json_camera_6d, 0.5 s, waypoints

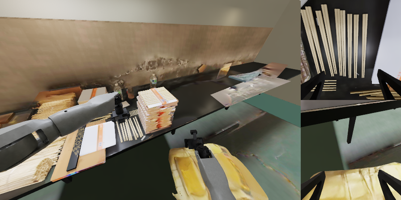R 337 330 789, 7 3 100, 99 -11 -7, 89. L -224 163 750, 1 82 57, -92 23 -33, 89. Base. Camera 703, 0 -81 -58
{"right": {"position": [0.337, 0.330, 0.789], "rotation": [-0.103, -0.994, 0.038, 0.992, -0.106, -0.067], "gripper": 0.089}, "left": {"position": [-0.224, 0.163, 0.750], "rotation": [0.401, 0.523, -0.752, -0.916, 0.234, -0.326], "gripper": 0.089}, "base": [0.000, 0.000, 0.000]}

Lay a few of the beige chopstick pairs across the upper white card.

{"right": {"position": [0.337, 0.330, 0.789], "rotation": [-0.103, -0.994, 0.038, 0.992, -0.106, -0.067], "gripper": 0.089}, "left": {"position": [-0.240, 0.186, 0.772], "rotation": [0.382, 0.544, -0.747, -0.924, 0.226, -0.308], "gripper": 0.068}, "base": [0.000, 0.000, 0.000]}
